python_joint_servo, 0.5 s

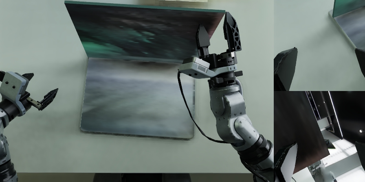R joints -28 -48 26 -25 -22 30 -16, 385 -147 260, 95 19 27, -19 -35 92, 79. L joints -5 49 28 -10 -16 45 -56, 294 269 95, 71 -42 -57, -50 -87 3, 79. Camera 144 10 702, 21 0 -98, 1 -100 0
right.servo_j([-0.487, -0.842, 0.458, -0.436, -0.382, 0.515, -0.274])
right.gripper.move(0.079)
left.servo_j([-0.081, 0.849, 0.485, -0.179, -0.272, 0.788, -0.969])
left.gripper.move(0.079)

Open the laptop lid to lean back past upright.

right.servo_j([-0.606, -0.802, 0.470, -0.276, -0.358, 0.480, -0.254])
left.gripper.move(0.080)
